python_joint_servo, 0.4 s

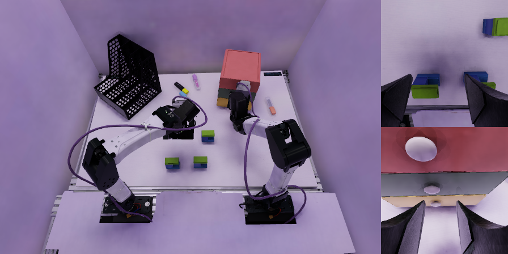R joints 21 103 54 29 33 11, 477 -211 116, 93 -22 -28, -23 -97 1, 43. L joints -48 92 80 -57 -21 -43, 259 76 148, 48 0 -87, -2 -100 -1, 74. Camera -185 8 952, 52 2 -86, 0 -100 -2
right.servo_j([0.370, 1.789, 0.942, 0.499, 0.583, 0.184])
right.gripper.move(0.043)
left.servo_j([-0.837, 1.609, 1.402, -1.000, -0.359, -0.749])
left.gripper.move(0.074)

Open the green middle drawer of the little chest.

right.servo_j([0.361, 1.818, 1.005, 0.481, 0.548, 0.175])
